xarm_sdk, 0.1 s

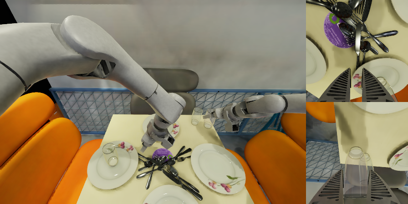R 672 -347 139, 66 11 -74, -16 99 1, 75. L 461 76 91, 17 33 -93, -90 44 0, 32. Base. Camera 55 19 692, 81 2 -58, 2 -100 0
right.set_servo_cartesian([672.3, -347.2, 138.6, 179.5, 41.9, -171.0])
right.set_gripper_position(530)
left.set_servo_cartesian([461.1, 76.0, 91.5, -179.7, 21.6, -116.2])
left.set_gripper_position(228)
base.move(0.0, 0.0, 0.0)

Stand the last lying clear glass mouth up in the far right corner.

right.set_servo_cartesian([690.3, -369.3, 115.3, 179.5, 46.0, -165.8])
right.set_gripper_position(487)
left.set_servo_cartesian([459.5, 67.3, 76.5, -180.1, 23.2, -117.0])
left.set_gripper_position(203)
